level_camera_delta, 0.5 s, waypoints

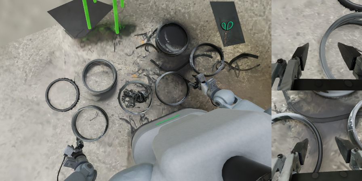R 390 1011 162, -30 81 51, 86 0 51, 56. L -395 977 -270, -50 81 31, 52 0 85, 57. Camera 1115, 1 100 7, 100 -1 0

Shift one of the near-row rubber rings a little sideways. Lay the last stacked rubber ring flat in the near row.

R500578500500500500476 L503576504500500500475
